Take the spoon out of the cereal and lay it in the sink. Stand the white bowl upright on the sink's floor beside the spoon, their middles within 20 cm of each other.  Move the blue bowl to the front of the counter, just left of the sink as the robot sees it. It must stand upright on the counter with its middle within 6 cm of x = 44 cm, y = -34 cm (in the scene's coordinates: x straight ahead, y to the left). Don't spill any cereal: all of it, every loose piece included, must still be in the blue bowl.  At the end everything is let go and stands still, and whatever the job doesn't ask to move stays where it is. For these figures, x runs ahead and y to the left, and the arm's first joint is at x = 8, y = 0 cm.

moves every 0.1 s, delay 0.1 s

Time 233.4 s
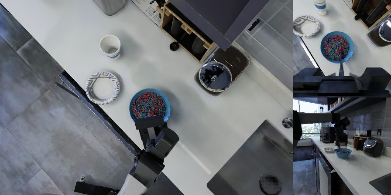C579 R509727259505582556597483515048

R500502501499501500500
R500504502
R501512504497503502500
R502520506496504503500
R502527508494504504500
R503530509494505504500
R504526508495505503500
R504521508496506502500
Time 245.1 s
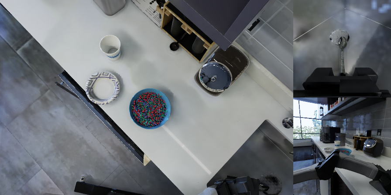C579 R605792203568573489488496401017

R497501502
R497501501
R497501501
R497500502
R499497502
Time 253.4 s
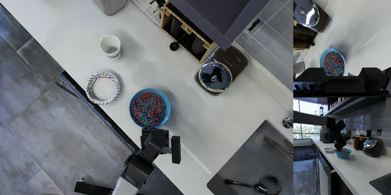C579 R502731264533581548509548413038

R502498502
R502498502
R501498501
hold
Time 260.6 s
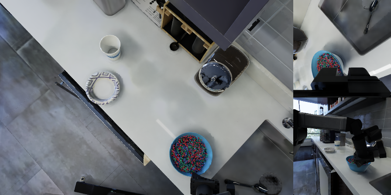C579 R546742221526586543507543410004

R510497490
R509498491
R509497491
R509498491
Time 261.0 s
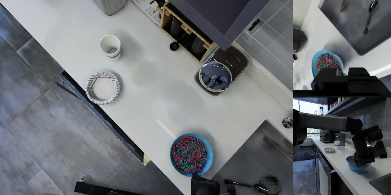C579 R546742221526586544507544410004

R509497491
R509498492
R507498494
R504498497
R501498500
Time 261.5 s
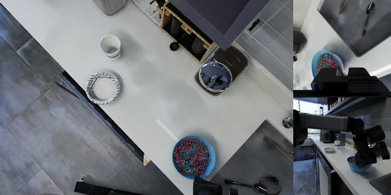C579 R548742218527586543506544410004

R500498502
R500498502
R500498502
R500498502
R500498502
R500498502
R500498502
R500498502
R500498502
R500498502
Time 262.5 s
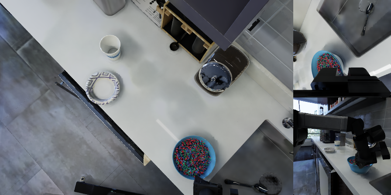C579 R548742218527586543505543410004

R500498501
R500498501
R500498501501500499534
R500498501501500499534
R500499501501500499529
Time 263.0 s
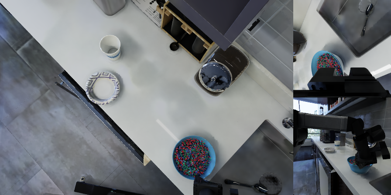C579 R549741218529586543506543410031

R497500500500499501507
R495501500
R495501499
R495501499
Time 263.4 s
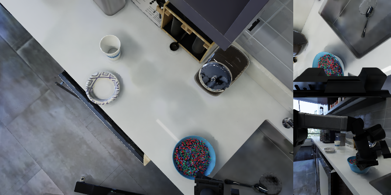C579 R550741218530585543506543410038

R495501499
R495501499
R495498498500500501500
R494495498
R493485495501500497500
R492475492502501495500
R487460489503502491500
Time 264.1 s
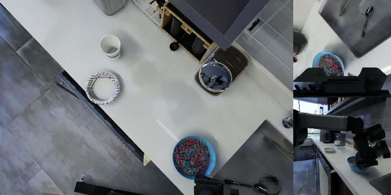C579 R549740218530585543506543410038

R484451485503502490500
R472449487501501492500
R464452490499501496500
R459469504497499500500
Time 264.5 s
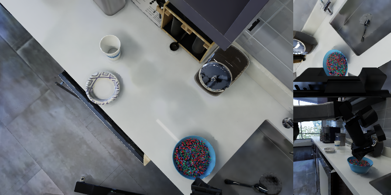C579 R545723215541579546511546412038

R460483515496498502500
R459494526496497503500
R471500519497499504500
R475505518497500504500
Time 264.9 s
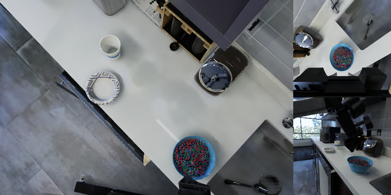C579 R532715223539579548517545412038

R475509521497500504500
R472511527497500503500
R476510522498499503500
R479509523
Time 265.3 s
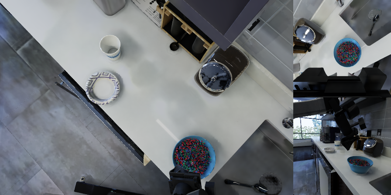C579 R523716231535581547520543412038

R481509525500501501500
R479510530500500500500
R484507526
R484507526501500499500
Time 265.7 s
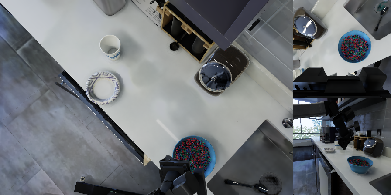C579 R517718237532582547521542412038

R484508527501501499500
R480511531501500499500
R484509525
R483509525502501499500
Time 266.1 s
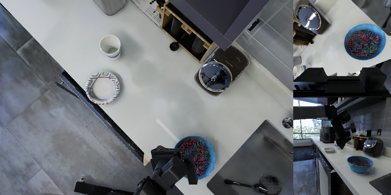C579 R510720246530582548524543413038

R482510526502501499500
R477511530502501498500
R481508525503501498500
R481508525503501498500
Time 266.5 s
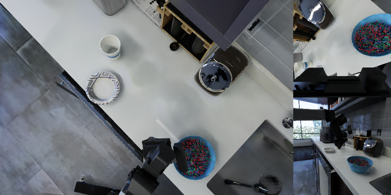C579 R502723254528582550527543414038

R481508525504502498500
R477509529504501498500
R481508523503501499500
R480508524504501499500
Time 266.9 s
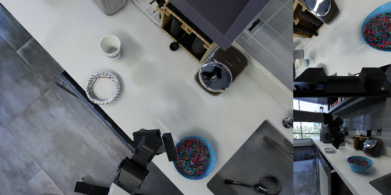C579 R493726262527581552529544415038

R480511525503502499500
R475516528503501499500
R479514523
R479517524502501499500
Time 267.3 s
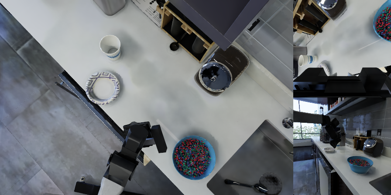C579 R485726269526579555531547417038

R479518525502502499500
R474521529502501499500
R479522524
R479525526501501500500
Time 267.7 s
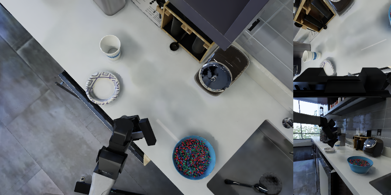C579 R474727276525577559535550421038

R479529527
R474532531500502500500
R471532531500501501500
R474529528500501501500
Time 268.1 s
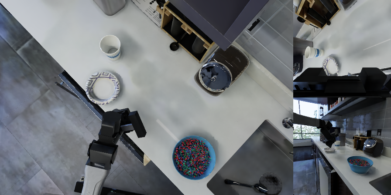C579 R465731283524576561536551422038

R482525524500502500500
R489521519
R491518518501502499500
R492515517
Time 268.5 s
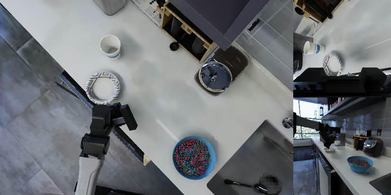C579 R459735287523576561536551422038

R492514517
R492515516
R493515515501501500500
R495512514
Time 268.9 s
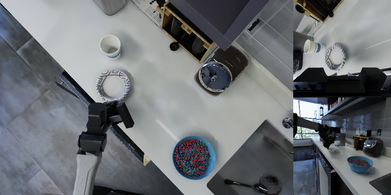C579 R457736289523575561537551423038

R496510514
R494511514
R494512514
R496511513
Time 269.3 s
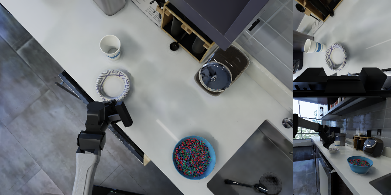C579 R455737290523575562537552423038

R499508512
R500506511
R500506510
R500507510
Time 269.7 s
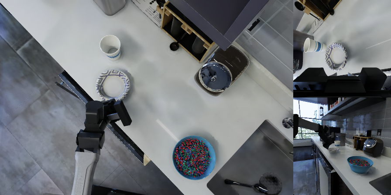C579 R455737291523575562537552423038

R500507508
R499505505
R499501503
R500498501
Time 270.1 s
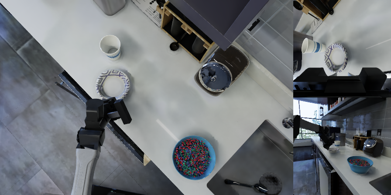C579 R455739293524575562536552423038

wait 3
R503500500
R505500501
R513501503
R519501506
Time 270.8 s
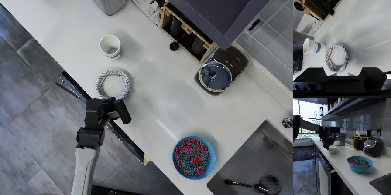C579 R455739294524574563536553423038

R525505508
R531509509497499500500
R526516509496498500500
R518521508495497501500
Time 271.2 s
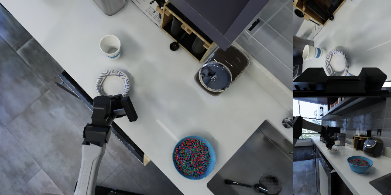C579 R463739297528573562534553422038

R507526505493496502500
R503526505493496502500
R502523503494496502500
R502520500494496502500
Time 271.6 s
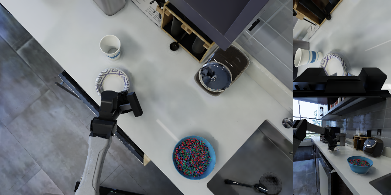C579 R466746301528576559534550420038

R502515498495497502500
R502511498496497502500
R502509495497497502500
R502507495497497502500
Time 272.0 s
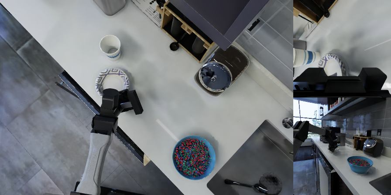C579 R466748302527577558534549420038

R502508494497497502482
R502507494497497502482
R501507494497497502494
R501507495497498501505
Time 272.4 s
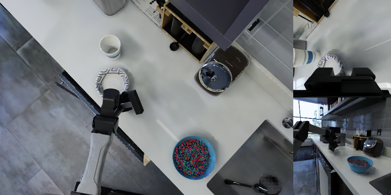C579 R467749302526577558534549420018

R500507495497498501500
R498507496497499501500
R498507496497499501500
R499507496
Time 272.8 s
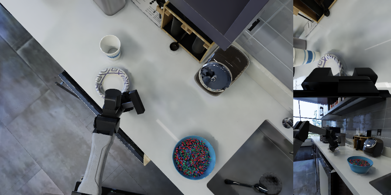C579 R467749302525577558536549420020

R500505496
R500503497498501500480
R500501498499501500480
R501501499499501500488
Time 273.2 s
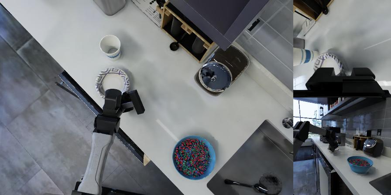C579 R467750301524578557536548420012

R501501499499501500488
R501501499499501500488
R501497498500501499490
R501493498501501499490
R502482496503501499490
R502471495506501499490
R503460493508501498490
R503450492510501498490
R503447493511501498490
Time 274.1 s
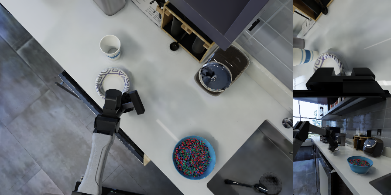C579 R467749301524579557535548419012

R502449495512501498490
R502458497510501498490
R501468498508501498490
R501473499507500498490
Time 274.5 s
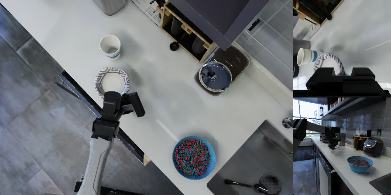C579 R467742299525576560535551421012

R501474499507500499490
R501473499507500499490
R501473499507501499490
R501475499507501498490
R500481500505500499490
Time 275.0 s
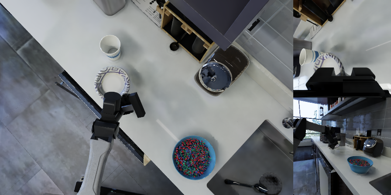C579 R468739299525575562535552422012

R500490501503500499490
R500500503
R501505504
R500505504
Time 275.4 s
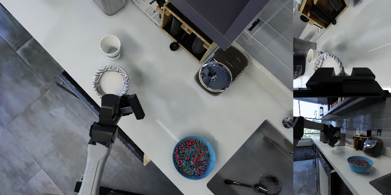C579 R467734298526572565536555424012

R500505504
R500505503
R500505502
R500506502
R500506501
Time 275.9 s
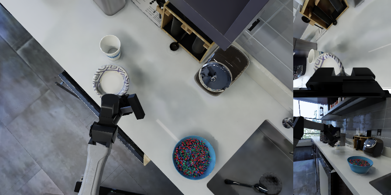C579 R468734299526571565536556425012

R500506501
R500506501
R506505499499501500490
R511503496499502500490
R524498491499505500490
R537493486500507499490
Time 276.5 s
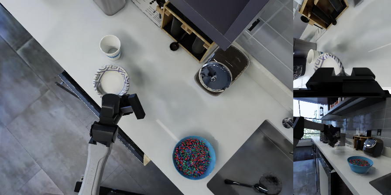C579 R469734299526571565535555425012

R537492485500507499490
R537489483500507499490
R535485481500506499490
R537481479500506499490
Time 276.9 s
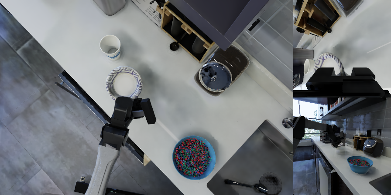C579 R481735296532572562529555422012

R529481481500505499490
R529477480501505499490
R529473480501505499490
R533469478502505498490
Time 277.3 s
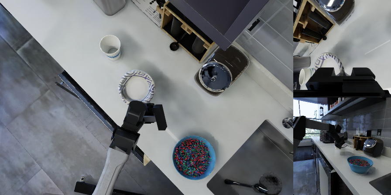C579 R492735292537572558522554419012

R528469481503504498490
R528471480502505498490
R527471478502505499490
R532468477502506498490
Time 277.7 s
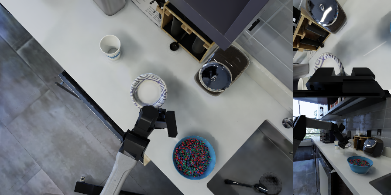C579 R504732287543572555517554417012

R526472479502504499490
R527475477502505499490
R526479476501505499490
R529478474501506499490
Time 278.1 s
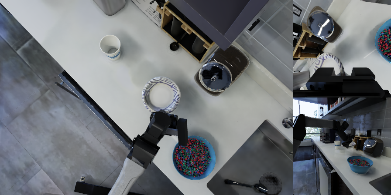C579 R515728282548570552511555417012

R524477478502505499490
R525476477502505498490
R525479476501505498490
R529478473502506498490
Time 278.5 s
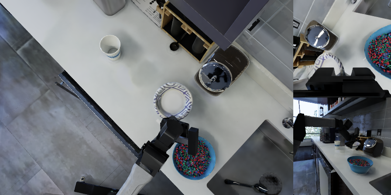C579 R526726275554569548504555417012

R523479477502505499490
R524480476501505499490
R524481475501506498490
R528482472501507498490
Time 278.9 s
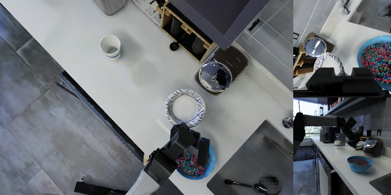C579 R535723268559567545499556417012

R522488476500505500490
R523487475501505499490
R524488475501505499490
R528490471501507500490
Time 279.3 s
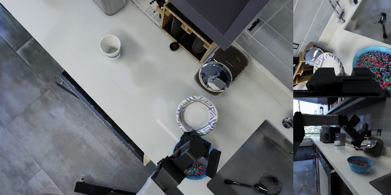C579 R544721261563566541493557418012

R523489477501505499490
R523489476501505499490
R523490474500505500490
R527490471500506499490
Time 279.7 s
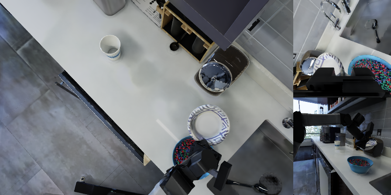C579 R553720253567565536487558419012

R522491475500505500490
R520495472500506500490
R520496473500505501490
R524497469500506501490
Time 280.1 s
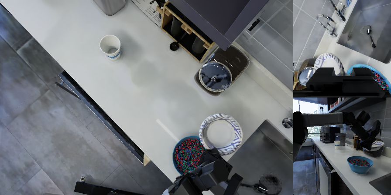C579 R562719244571564530481558421012

R520497474500505500490
R519500472500505501490
R519502473500505501490
R524504470500506501490
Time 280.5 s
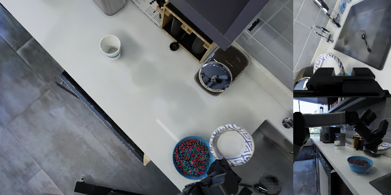C579 R571720234573564523474558423012

R520502476500505500490
R521502474500505500490
R521500475501504499490
R526502472501505499490
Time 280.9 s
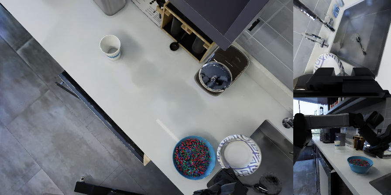C579 R577724226573566518467557424012

R522500476501504498490
R524503478501504498490
R524504480501504498490
R529508480501504498490
